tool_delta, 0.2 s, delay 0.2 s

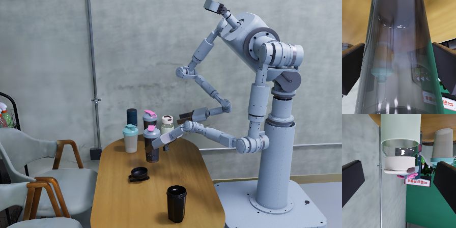R 61 829 2174, -94 29 18, -19 0 -98, 88. L -100 859 1823, -60 62 51, -65 0 -76, 79. Camera 985, 0 34 94, 100 0 0

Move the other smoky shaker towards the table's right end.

R499500503500500500500 L519503515500500499459
